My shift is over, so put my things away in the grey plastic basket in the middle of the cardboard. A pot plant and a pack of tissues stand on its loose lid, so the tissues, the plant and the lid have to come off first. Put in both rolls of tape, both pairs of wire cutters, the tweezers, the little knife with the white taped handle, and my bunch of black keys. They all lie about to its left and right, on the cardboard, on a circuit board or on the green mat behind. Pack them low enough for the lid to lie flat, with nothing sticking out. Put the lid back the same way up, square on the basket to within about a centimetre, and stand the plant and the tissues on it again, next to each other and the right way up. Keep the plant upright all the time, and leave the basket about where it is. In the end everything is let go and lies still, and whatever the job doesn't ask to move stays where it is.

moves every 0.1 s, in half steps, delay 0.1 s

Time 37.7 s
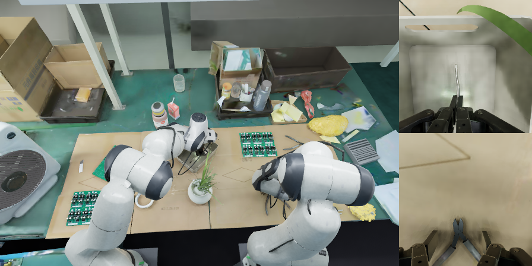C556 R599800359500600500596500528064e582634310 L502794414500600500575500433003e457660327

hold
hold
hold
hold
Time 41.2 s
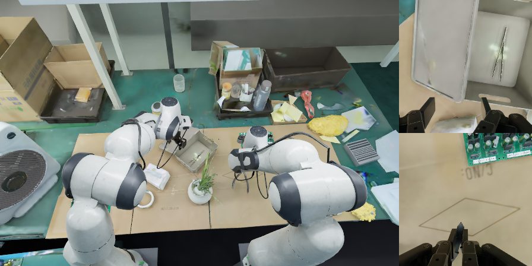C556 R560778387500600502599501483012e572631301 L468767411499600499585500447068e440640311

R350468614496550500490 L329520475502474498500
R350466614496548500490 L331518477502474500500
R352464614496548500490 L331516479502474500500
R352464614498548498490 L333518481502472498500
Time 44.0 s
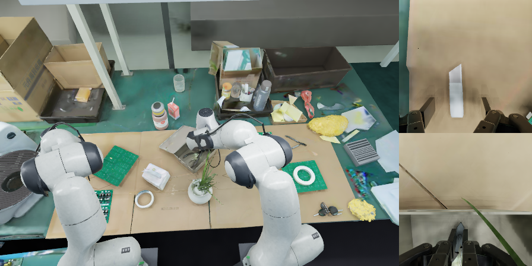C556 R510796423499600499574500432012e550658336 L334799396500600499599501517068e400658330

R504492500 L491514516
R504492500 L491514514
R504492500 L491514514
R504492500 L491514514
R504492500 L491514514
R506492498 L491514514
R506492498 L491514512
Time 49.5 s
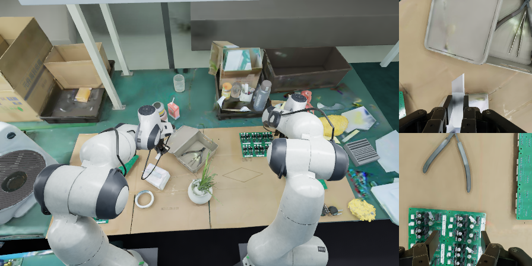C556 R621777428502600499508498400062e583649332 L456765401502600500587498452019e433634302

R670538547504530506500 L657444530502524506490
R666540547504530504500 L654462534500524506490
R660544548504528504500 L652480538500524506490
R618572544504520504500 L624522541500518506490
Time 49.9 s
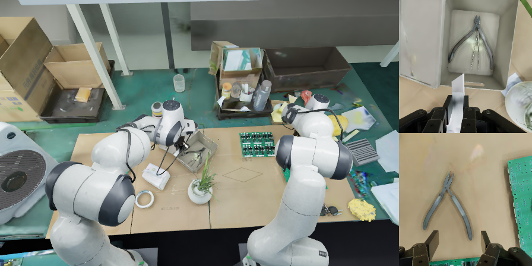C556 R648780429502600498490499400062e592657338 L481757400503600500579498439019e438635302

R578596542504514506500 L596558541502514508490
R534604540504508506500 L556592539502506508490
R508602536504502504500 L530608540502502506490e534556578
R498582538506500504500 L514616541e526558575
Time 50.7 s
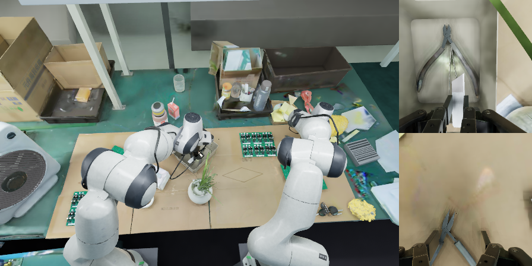C556 R660799431502600496483496402062e600673346 L496782401500600498573498432019e448646317

R503514528510502505500 L508566534
R503516526510502505500 L508540534
R501516526510502505500 L508518534
R501516526510502505500 L508504534506498500490
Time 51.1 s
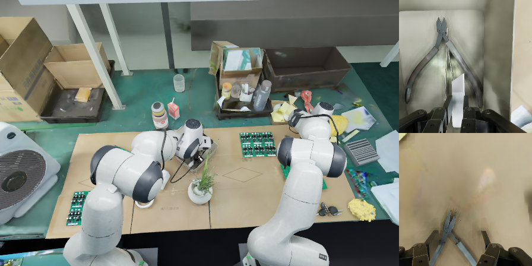C556 R660799432502600496483496402062e600673346 L496793401500600497573498432019e451651322

R501516526510502505500 L506498532506498500490
R501516524508502504500 L506498530
R501516524508502504500 L505498528
R503516520508500504500 L505500528
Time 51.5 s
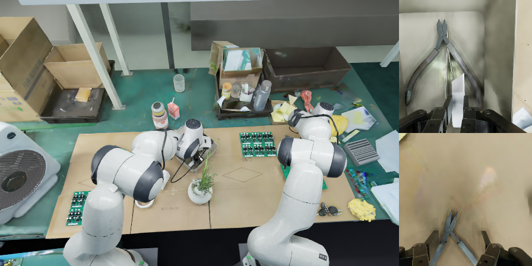C556 R660799432501600497482497402062e600674346 L497793402500600498573498432019e451652322

R503516520506500502500 L505500528
R503516518506500502500 L505500528
R501514518506500502500 L505500528
R501514518506500502500 L505500528
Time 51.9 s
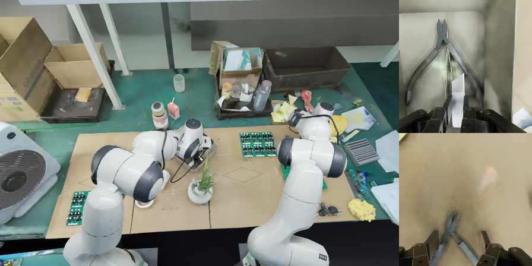C556 R660799433501600497482498402062e600674347 L497793402500600498573499432019e451652322

R501514518506500502500 L505500524
R501514518506500502500 L503504518
R501514516506500502500 L501506510
R503512514 L502504504
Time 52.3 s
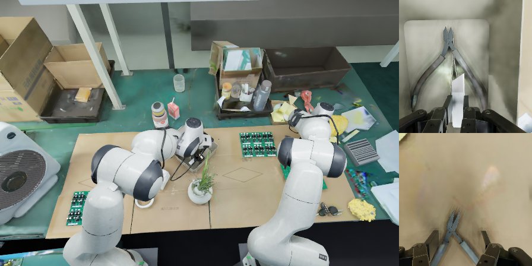C556 R660799433501600498481499402062e600674347 L497792405500600500574500432019e451653323

R504510508 L502502502
R504506506
R502502506
R502502506
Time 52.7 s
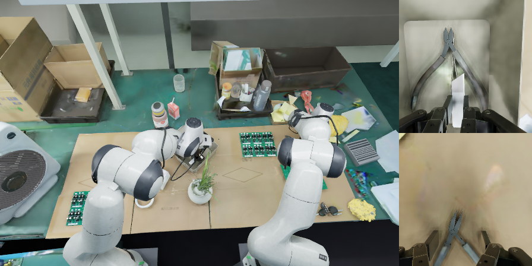C556 R660800434501600499481499402062e601675347 L497793405500600500574500433019e451653323

R500502506
R500502506
R500502504
R500502504
R500502504
R500502504
R500502504
R502502504
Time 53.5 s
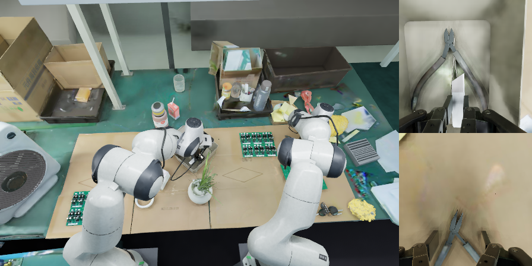C556 R660800434500600499481500402062e601675347 L497793405500600500574500433019e451653324

R502502502
hold
hold
hold
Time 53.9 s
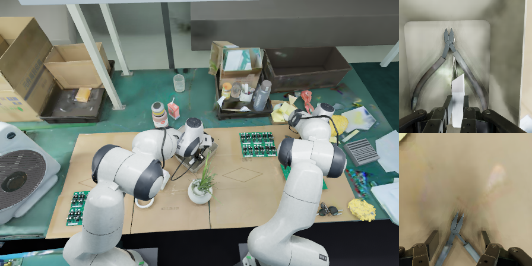C556 R660801435500600500482500402062e601676347 L497793405500600500574500433019e451653324

hold
R500502502500498500460 L500500500500500500514
R500502500500498500460 L500500500500500500513
R500500500500500500460 L500500500500500500513
R502500500500500500460 L500500500500500500505
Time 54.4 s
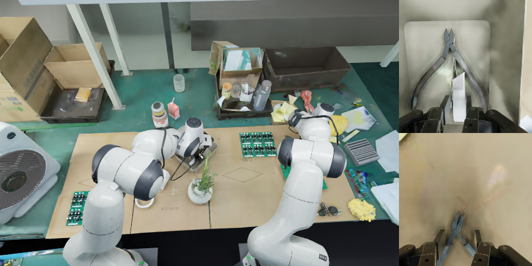C556 R660800435500600500482500402037e601676347 L497793405500600500574500433029e451653324

R498504496498500500471
R498506496498500500475
R498506496498500500475
R498506496498500500475
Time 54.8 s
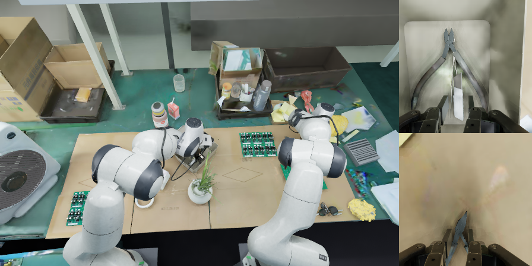C556 R661800435500600501482501402025e601675347 L497793406500600500574500433031e451653323

R498504496
R498504496
R498504496
R498504496
R498478496 L500476500
R498452496 L500450500
R472418493498496500490 L492410494
R449384487498492502490 L483374483
R397386477496482500490 L448364457496500502524
R354402462496474500490 L417368432496500502524
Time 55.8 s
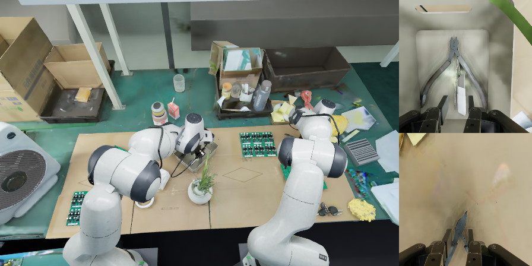C556 R658793438499600502484502401025e599672346 L497783408500600501574501433032e448649320

R324428449494468498490 L379404402496500502523
R313446440494466498490 L354438378496502500509
R317454440496464496490 L343460364
R323456441496464496490 L341470362
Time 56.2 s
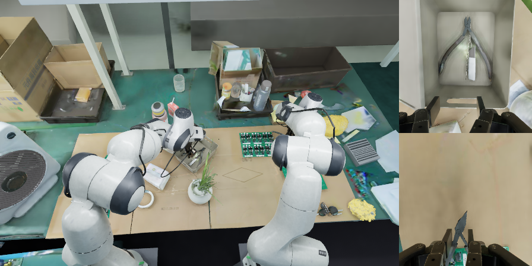C556 R633783437498600501499501400025e589659340 L482770400499600500575501434055e440638308

R329456443498464496490 L347472366
R333454445498464496490 L351470368
R335452445500464494490 L355468368
R337452447500464494490 L357468370502502494500
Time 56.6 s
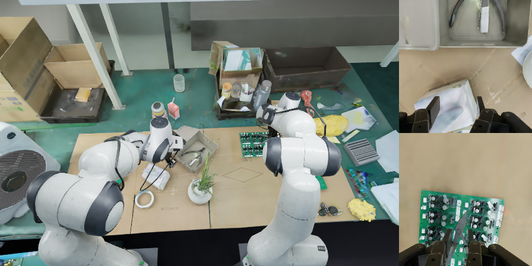C556 R605779434498600500517500402025e579651334 L459767384497600499575501434055e430631293

R336454449500466494490 L358470372502502494500
R336454449500468494490 L360472375504502494500
R338456452502470494490 L376496385504504494500
R340456454502470494490 L391518394504504494500
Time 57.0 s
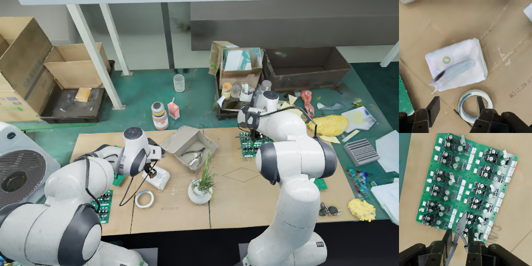C556 R578775431498600499536500407025e572645328 L436764369498600498576501435055e423627276

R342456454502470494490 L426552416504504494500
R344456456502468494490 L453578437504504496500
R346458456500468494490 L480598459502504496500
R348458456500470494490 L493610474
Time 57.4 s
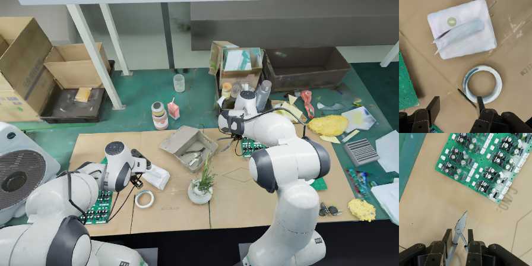C556 R550770428497600501552502414025e566643324 L424771359499600500576501435055e419627270

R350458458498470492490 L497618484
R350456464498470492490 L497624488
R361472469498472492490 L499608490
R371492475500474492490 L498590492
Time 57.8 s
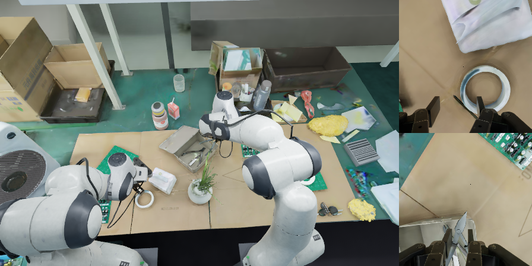C556 R524766423496600500566502425025e560642322 L423786357499600501575502434055e422628285

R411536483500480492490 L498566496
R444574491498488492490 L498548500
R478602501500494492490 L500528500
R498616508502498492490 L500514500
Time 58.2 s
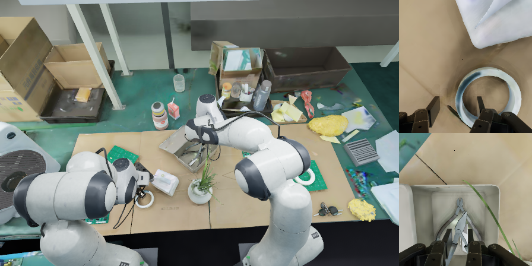C556 R508770419497600499574502432025e554645324 L423797356499600500575501434055e425632299

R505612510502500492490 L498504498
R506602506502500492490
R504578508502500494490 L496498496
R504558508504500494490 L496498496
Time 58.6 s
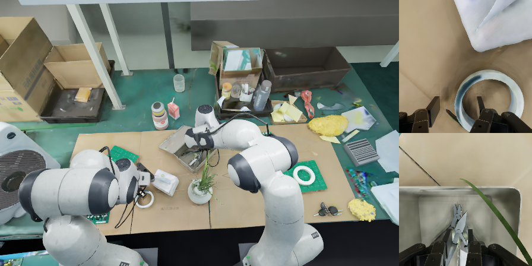C556 R507789419498600498574501432025e551653331 L424798357499600500575501433055e426633302

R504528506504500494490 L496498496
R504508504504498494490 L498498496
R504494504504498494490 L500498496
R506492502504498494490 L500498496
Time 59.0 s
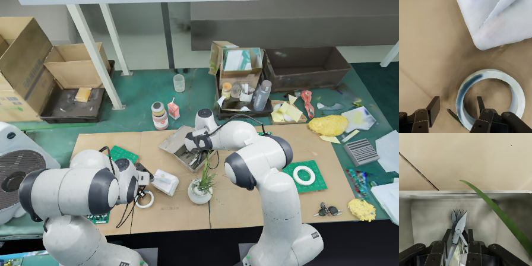C556 R507795420498600498574501432025e550657334 L423798357500600500575500433055e426633302

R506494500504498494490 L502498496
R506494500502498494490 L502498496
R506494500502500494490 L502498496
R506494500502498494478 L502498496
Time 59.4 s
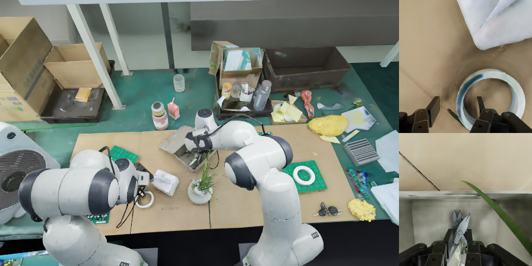C556 R507795420498600499574501432022e550657334 L423798357500600500575500433055e426633302

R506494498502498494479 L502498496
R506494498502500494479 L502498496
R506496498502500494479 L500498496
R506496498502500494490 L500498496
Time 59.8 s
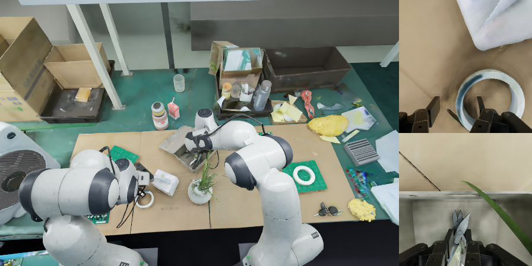C556 R507795420497600499574501432021e550657334 L423798357500600500575500434055e426633302

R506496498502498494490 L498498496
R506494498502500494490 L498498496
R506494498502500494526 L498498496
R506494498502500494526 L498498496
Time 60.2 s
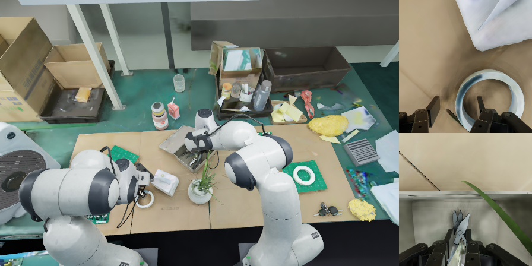C556 R507795420497600499574501432021e550657334 L423798357500600500575500434055e426633302

R506494498502498494526 L498498496
R506494498502498494516 L498498496
R506496498 L498498496
R504496496 L498498496
